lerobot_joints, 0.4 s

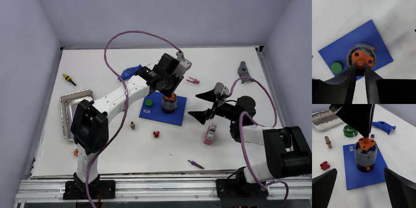R joints 6 83 22 62 -58 -1, 307 -127 158, 43 90 -1, 90 -43 0, 85. L joints -43 112 99 -37 -1 1, 372 -29 162, 47 -44 -77, -68 -74 0, 14. Camera -155 47 969, 50 -1 -87, -1 -100 1
{"right_j1.pos": 5.9, "right_j2.pos": 83.2, "right_j3.pos": 21.6, "right_j4.pos": 61.9, "right_j5.pos": -57.9, "right_j6.pos": -0.9, "right_grip.pos": 99, "left_j1.pos": -42.7, "left_j2.pos": 111.6, "left_j3.pos": 99.3, "left_j4.pos": -37.4, "left_j5.pos": -0.8, "left_j6.pos": 0.7, "left_grip.pos": 16}

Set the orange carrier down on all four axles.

{"right_j1.pos": 5.9, "right_j2.pos": 83.2, "right_j3.pos": 21.6, "right_j4.pos": 61.9, "right_j5.pos": -57.9, "right_j6.pos": -0.9, "right_grip.pos": 100, "left_j1.pos": -42.6, "left_j2.pos": 111.5, "left_j3.pos": 97.8, "left_j4.pos": -36.1, "left_j5.pos": -0.4, "left_j6.pos": 0.8, "left_grip.pos": 0}
